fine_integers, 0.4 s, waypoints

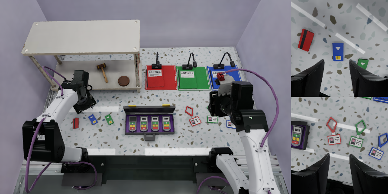R 202 -279 216, 69 17 -71, 21 -98 -3, 36. L 257 310 88, 27 23 -93, 58 -81 -3, 49. Camera -176 -5 964, 49 2 -87, 0 -100 -2
20154,-27944,21552,-27909,-2827,-11481,3562,25723,31043,8816,-28192,-8969,-5042,4906

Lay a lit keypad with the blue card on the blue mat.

22112,-23548,17330,-28111,-1473,-11615,4197,25900,30797,6817,-29468,-9001,-2081,4906
